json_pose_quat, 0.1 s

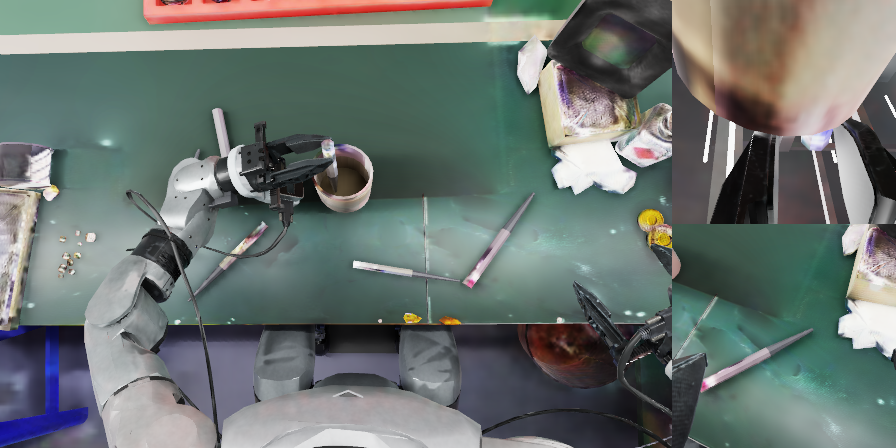R 164 -276 192, 74 32 -59, 40 -92 0, 82. L 305 27 149, 16 -94 30, 97 10 -20, 22. Camera 156 -9 701, 12 4 -99, -1 -100 -4
{"right": {"position": [0.164, -0.276, 0.192], "rotation": [0.094, -0.872, -0.180, -0.444], "gripper": 0.082}, "left": {"position": [0.305, 0.027, 0.149], "rotation": [0.556, 0.331, 0.489, -0.585], "gripper": 0.022}}

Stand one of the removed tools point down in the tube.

{"left": {"position": [0.306, 0.029, 0.149], "rotation": [0.556, 0.330, 0.490, -0.584], "gripper": 0.023}}
